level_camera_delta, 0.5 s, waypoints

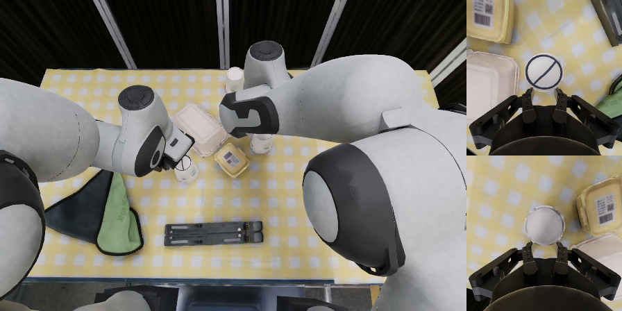R 65 804 432, 0 100 -1, -92 -1 -39, 46. L -190 803 321, 0 100 0, -56 0 -83, 46. Camera 841, -1 92 38, 100 1 0

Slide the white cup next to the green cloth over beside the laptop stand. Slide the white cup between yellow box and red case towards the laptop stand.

R505500487500500500500 L509501493500500500499
